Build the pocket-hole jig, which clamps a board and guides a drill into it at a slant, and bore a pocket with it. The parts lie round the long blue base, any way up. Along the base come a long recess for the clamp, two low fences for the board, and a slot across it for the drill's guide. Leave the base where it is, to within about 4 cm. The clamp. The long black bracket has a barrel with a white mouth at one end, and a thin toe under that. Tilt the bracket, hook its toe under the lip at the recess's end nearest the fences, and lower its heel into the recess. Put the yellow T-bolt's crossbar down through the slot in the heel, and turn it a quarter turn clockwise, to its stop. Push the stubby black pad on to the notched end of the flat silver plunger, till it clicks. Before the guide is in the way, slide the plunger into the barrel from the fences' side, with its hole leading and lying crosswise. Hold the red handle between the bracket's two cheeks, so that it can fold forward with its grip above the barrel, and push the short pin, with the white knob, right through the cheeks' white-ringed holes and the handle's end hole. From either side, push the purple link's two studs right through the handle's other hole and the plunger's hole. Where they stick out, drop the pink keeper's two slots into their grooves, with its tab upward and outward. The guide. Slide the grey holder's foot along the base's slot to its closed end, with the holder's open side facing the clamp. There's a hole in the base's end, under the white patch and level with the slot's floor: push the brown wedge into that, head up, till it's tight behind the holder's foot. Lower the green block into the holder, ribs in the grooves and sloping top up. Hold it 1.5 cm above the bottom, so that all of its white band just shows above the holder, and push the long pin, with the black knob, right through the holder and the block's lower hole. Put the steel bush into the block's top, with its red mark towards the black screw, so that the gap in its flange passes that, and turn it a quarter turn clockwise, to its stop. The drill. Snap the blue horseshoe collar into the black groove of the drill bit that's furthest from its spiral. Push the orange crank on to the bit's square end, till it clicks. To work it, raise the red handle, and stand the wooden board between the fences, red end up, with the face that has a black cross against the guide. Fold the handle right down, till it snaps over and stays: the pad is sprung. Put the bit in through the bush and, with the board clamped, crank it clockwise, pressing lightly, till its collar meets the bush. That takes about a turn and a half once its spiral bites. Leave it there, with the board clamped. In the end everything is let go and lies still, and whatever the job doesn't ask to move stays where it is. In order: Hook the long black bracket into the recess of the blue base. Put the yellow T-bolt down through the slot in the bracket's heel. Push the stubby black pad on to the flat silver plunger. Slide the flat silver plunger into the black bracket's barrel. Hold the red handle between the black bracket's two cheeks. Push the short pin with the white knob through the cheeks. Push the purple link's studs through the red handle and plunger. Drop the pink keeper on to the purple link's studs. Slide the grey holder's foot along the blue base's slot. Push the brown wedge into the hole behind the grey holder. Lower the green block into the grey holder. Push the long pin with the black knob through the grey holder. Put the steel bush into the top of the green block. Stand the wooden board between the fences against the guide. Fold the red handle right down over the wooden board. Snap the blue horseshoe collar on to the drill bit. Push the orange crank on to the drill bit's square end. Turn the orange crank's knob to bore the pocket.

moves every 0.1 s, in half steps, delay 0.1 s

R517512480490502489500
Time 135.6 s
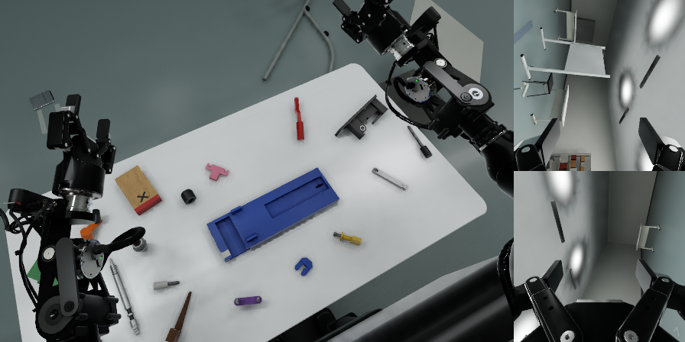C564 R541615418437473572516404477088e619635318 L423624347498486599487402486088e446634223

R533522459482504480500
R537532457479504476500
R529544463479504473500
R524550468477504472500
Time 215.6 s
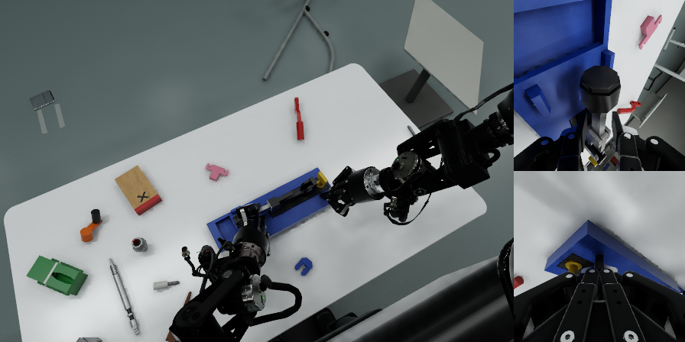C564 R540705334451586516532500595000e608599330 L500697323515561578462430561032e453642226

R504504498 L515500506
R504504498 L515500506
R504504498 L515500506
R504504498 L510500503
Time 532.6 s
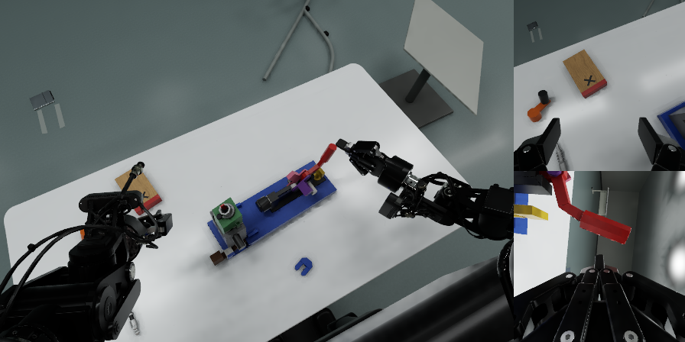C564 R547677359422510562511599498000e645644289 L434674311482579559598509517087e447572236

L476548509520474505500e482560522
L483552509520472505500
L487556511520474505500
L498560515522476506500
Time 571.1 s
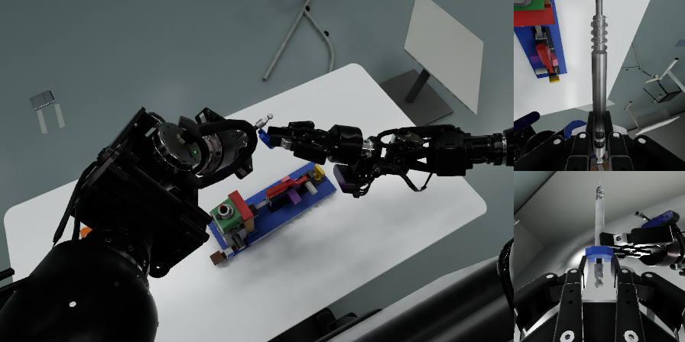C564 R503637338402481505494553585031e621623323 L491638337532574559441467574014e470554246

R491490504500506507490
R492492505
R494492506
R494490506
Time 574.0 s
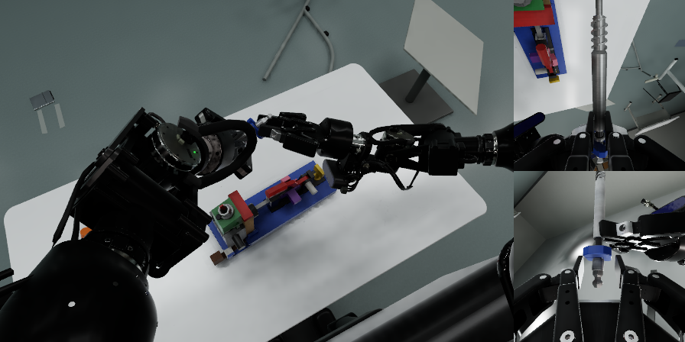C564 R499631340403478507494553585043e618625324 L491638337532574559441467574014e470554246

hold
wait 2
R514506499
R524508498
R527508497
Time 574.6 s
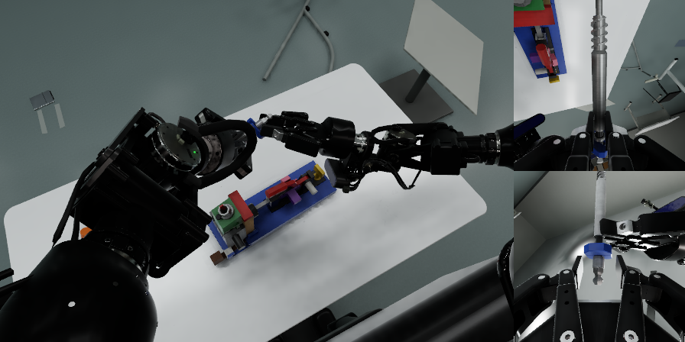C564 R501632341403479507495552585043e620624324 L491638337532574559441467574014e470554246

R515504498
R513504498
R514504499
R517506499
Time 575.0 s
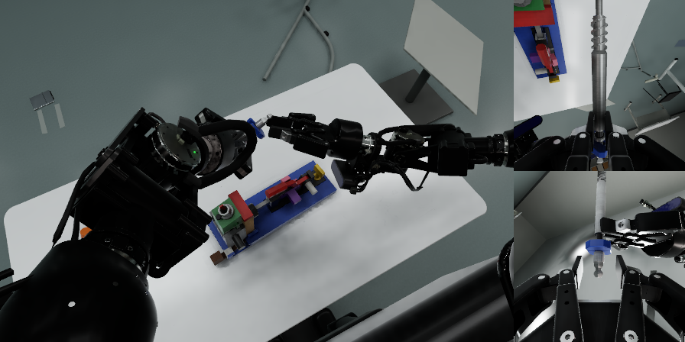C564 R504633340403479507495552585043e623624323 L491638337532574559441467574014e470554246

R517506499
R515504498e515510490
R513504498e513512489
R508500502
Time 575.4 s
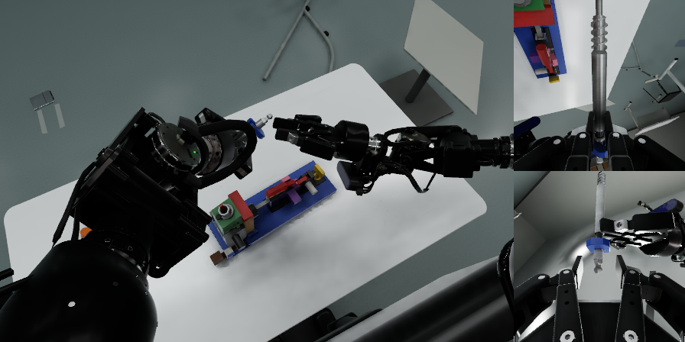C564 R507633340403479507495552585043e625624322 L491638337532574559441467574014e470554246

hold
hold
hold
R527506497 L510478506504504486490
R554512495 L522456511505508473490
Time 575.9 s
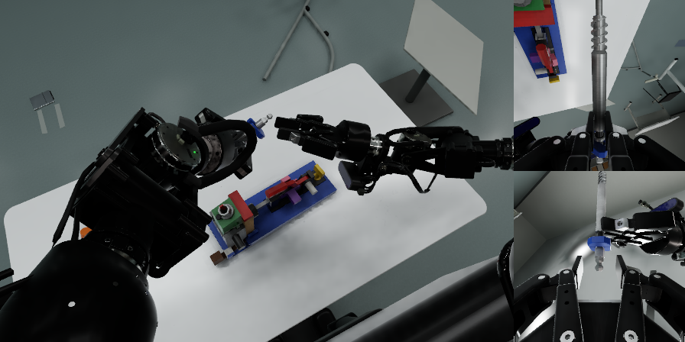C564 R509634340403478507494552585043e628624320 L493636337536573558441469575014e469555246

R571506502507504497500 L520462514506506466490
R573494506514506492500 L520478514505506468490
R555490505514506492500 L512494507503504476490e461536503
R545502510520508491485 L514494511505502473490e457542502
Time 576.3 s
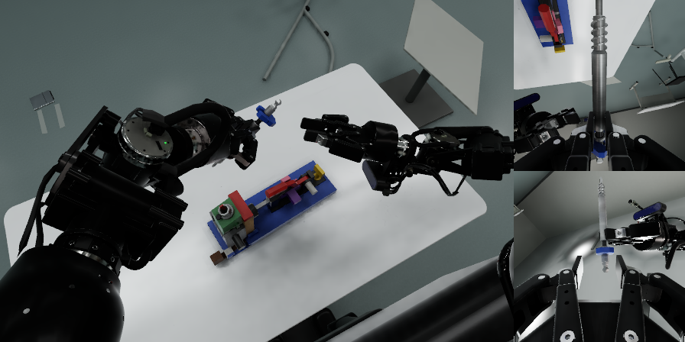C564 R522633340402482508498546589043e637619317 L497630339553562558440478577014e462561246

R543516514526510488485e535484481 L521492512505500464490
R539522521530512485491e529488482 L522496513506500462490
R531518523530512488500 L522500513506498462490
R497514524529510490500 L522502513506496462490e462564505
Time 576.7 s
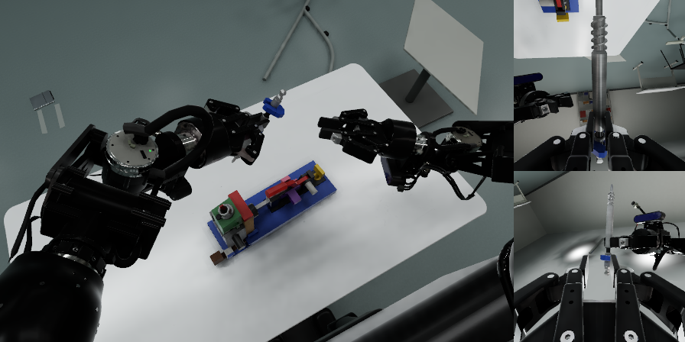C564 R529636343401488511508526596030e642616315 L502628342567543561436491576014e455570247

R469512526527510490500 L523504512506494462490e463570504
R470502515514506496500 L521502512507492460490
R488498505 L523506512507490460490
L525508513506488462490
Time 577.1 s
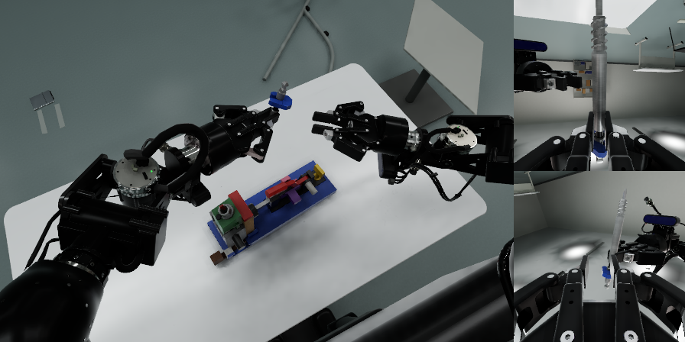C564 R525638346402491515513514598030e640616316 L507628345572519567431504573014e450582249

L527510509505488464490
L524508510505488468490e490564506
L521508508504488474490e491560504
L515506506504488477490
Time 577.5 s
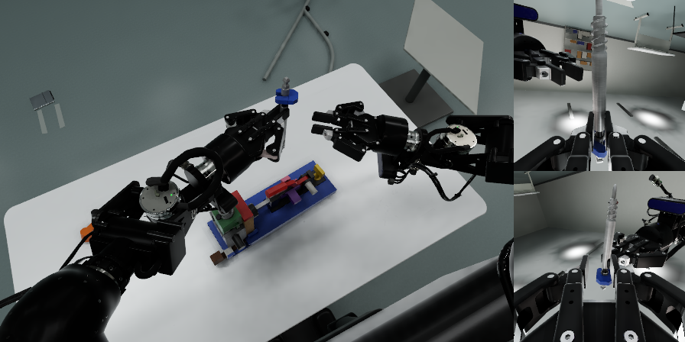C564 R525638346402491515513514598030e640616316 L512628347568500574427517567014e449592251

L511506502503494488490
L511506502500494488490
L510500506502492485490
L517506503503492483490
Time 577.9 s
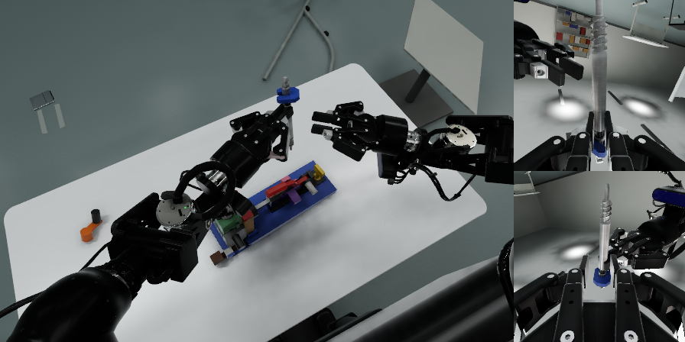C564 R525638346402491515514514598030e640616316 L513629348563492577426523563014e449598252

L516506505503490483490
L511504502502494489490
L504502500e499516497
Le496510495
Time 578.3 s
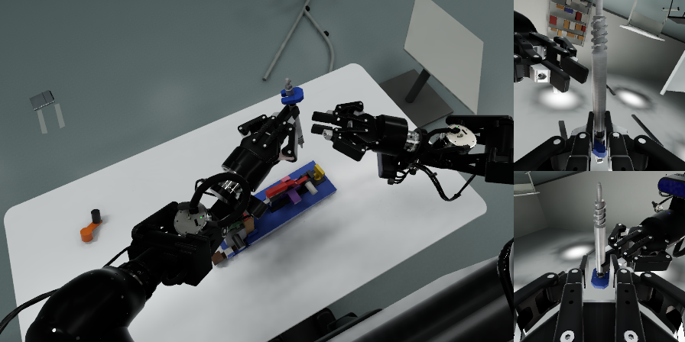C564 R525638346402491515514514598030e640616316 L516629349559486579425527561014e450602253

hold
hold
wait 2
R483502501501500498500
R468502502
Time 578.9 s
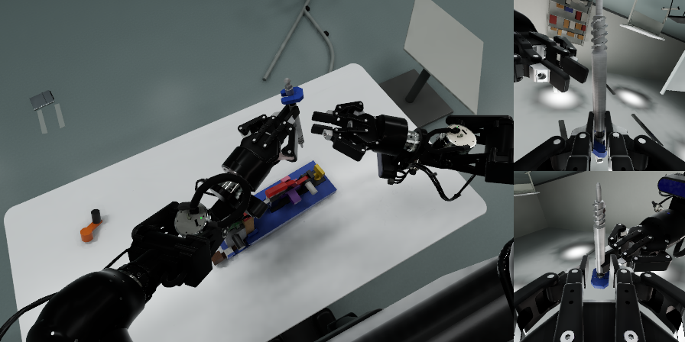C564 R524639347402492515514514598030e639617317 L515629349559486580425528560014e450603253

R468498499503498499500
R479498499
R483498501
R483498501
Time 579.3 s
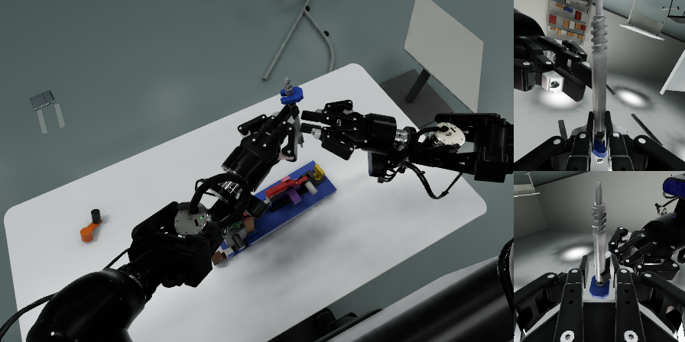C564 R519638347401492515514514598030e636618318 L515629349559486580425528560014e450603253

R484498500
R486498501
R486498501
R486498501
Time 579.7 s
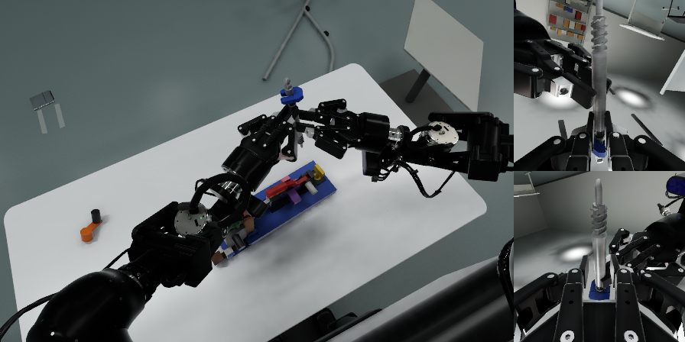C564 R516638347401492515514514598030e634619319 L515629349559486580425528560014e450603253

R488500500
R494500499
hold
hold
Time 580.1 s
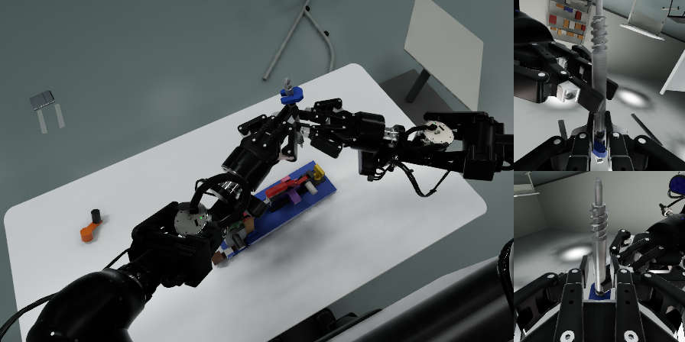C564 R514638347401492515514514598030e632620320 L515629349559486580425528560014e450603253

hold
R501500498502500501470
R500500500500500500470
R500500500500500500483
R500500500500500500486
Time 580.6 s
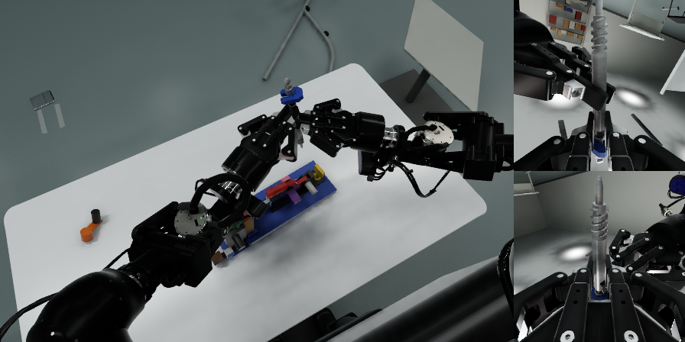C564 R514638347401492515514513598015e632620320 L515629349559486580425528560014e450603253

R500500500500500500486
R500500500500500500486
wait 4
L500500500500500500514
L500500500500500500512
L500500500500500500510
hold
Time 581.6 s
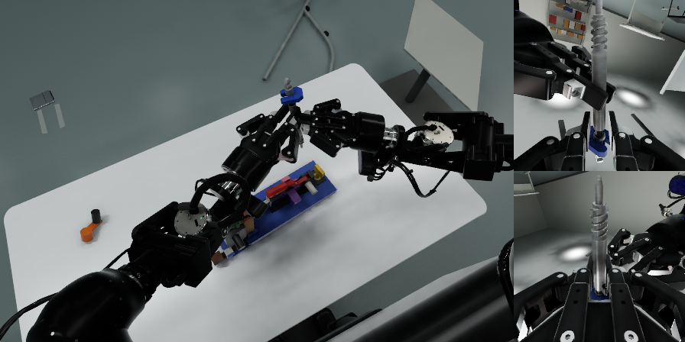C564 R514638347401492515514513598015e632620320 L515629349559486580425528560024e449603252

hold
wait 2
L484504476
L466508452
L448520451496498502500
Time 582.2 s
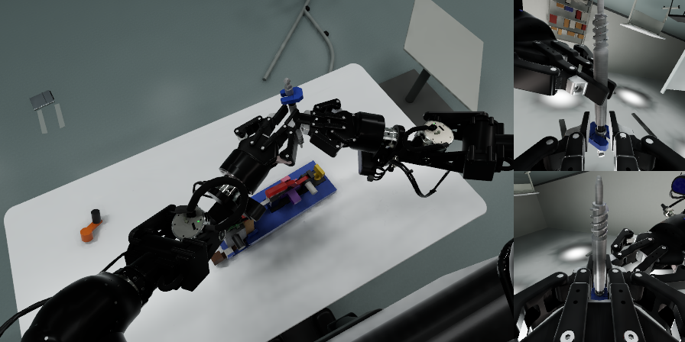C564 R514638347401492515514513598015e632620320 L512629344559486579425527560025e447602249

L441528458494494506500
L448526467494494506500e470508449
L449530477491492507517e475512452
L437538484489488507517
